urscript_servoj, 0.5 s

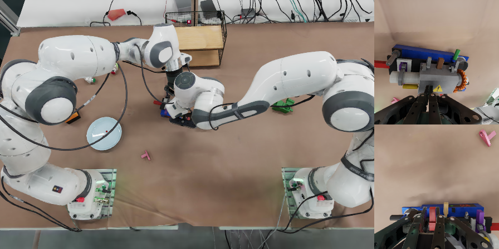R joints 30 35 36 -103 -27 128 -86, 302 41 116, -2 0 -100, 26 97 -1, 21. L joints -19 30 -23 -101 -15 114 -31, 390 79 156, -45 -13 -88, 0 -99 15, 0. Camera -57 34 1055, 33 2 -94, -1 -100 -2
servoj([0.5207, 0.6073, 0.6226, -1.8030, -0.4730, 2.2347, -1.4978]) # right
rq_move(190) # right
servoj([-0.3374, 0.5156, -0.4008, -1.7650, -0.2573, 1.9844, -0.5378]) # left
rq_move(254) # left

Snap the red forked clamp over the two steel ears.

servoj([0.5270, 0.5993, 0.6171, -1.8097, -0.4874, 2.2412, -1.4929]) # right
rq_move(150) # right
servoj([-0.3343, 0.5168, -0.4013, -1.7781, -0.2596, 1.9907, -0.5286]) # left
